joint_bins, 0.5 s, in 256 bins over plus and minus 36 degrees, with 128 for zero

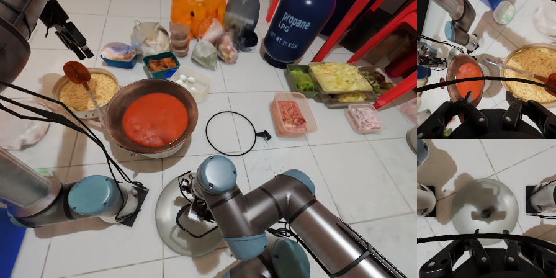R joints 135 -115 137 -114 -88 47, 106 7 152, 1 7 -100, 4 100 7, 64. L joints 117 -77 77 -67 -112 50, 413 552 314, -16 -50 -85, 26 81 -53, 88. Camera 2 14 773, 47 3 -88, 29 -95 12

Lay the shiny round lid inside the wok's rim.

133 135 136 115 127 134 187 131 131 121 133 129 131 254
